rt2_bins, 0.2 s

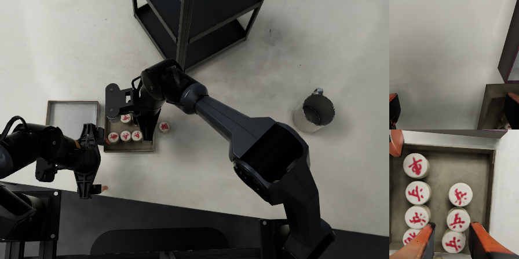R 253 87 46, -6 24 -97, 98 17 -2, 35. L 127 157 29, 6 -31 -95, 99 13 2, 100. Camera -2 0 858, 28 -6 -96, 11 -99 9

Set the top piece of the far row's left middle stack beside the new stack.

0 129 142 126 124 127 127 166 128 128 128 128 128 128 0
